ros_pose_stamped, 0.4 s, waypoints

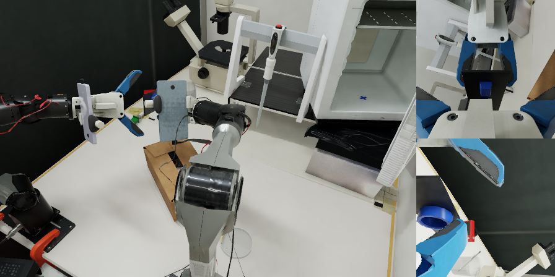R 358 55 270, 21 92 -34, 44 22 87, 67. L 324 77 284, 71 -68 -19, -44 -21 -87, 54. Camera -208 -416 820, 63 35 -69, 48 -88 -1
right_pose: {position: {x: 0.3584, y: 0.0553, z: 0.2697}, orientation: {x: -0.249, y: -0.779, z: -0.574, w: 0.046}}
right_gripper: {position: 0.0669}
left_pose: {position: {x: 0.3239, y: 0.0773, z: 0.2838}, orientation: {x: -0.459, y: 0.619, z: -0.629, w: 0.104}}
left_gripper: {position: 0.0539}

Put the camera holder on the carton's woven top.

right_pose: {position: {x: 0.3674, y: 0.0702, z: 0.2650}, orientation: {x: -0.248, y: -0.776, z: -0.579, w: 0.031}}
right_gripper: {position: 0.0676}
left_gripper: {position: 0.0424}
